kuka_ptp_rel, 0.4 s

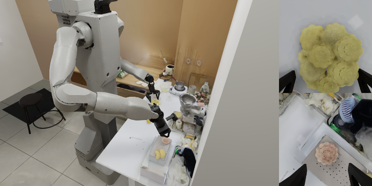R joints -65 -46 93 88 -70 -44 3, 635 -136 231, 27 31 -91, 74 -67 -1, 60. L joints -34 17 13 -99 -17 32 41, 291 381 19, 38 -19 -91, -44 -90 0, 89. Torso joints -100. Base. Camera 891 -837 1026, -44 70 -56, 84 54 0

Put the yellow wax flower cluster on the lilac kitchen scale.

R: GRIP(61.2)
L: PTP_REL {A1 0.00, A2 0.00, A3 -0.04, A4 0.01, A5 0.00, A6 -0.05, A7 -0.06}
L: GRIP(38.9)
